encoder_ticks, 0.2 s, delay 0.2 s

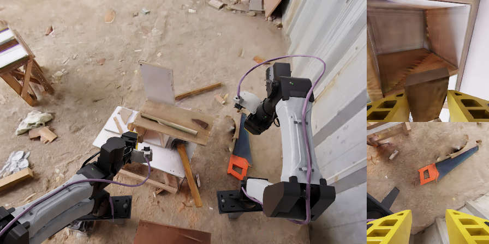R joints -9 67 76 -87 -6 -57, 199 -277 510, 24 7 -97, 74 -66 13, 35. L joints -36 41 7 4 -14 80, 232 145 365, 81 -30 -49, -48 13 -87, 37. Camera -174 -24 1132, 53 -3 -85, -5 -100 0
1950,2806,2917,1059,1978,1405,35,1635,2514,2126,2089,1891,2957,37

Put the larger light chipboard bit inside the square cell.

1950,2806,2917,1059,1978,1405,35,1504,2714,2134,2345,1803,2917,23
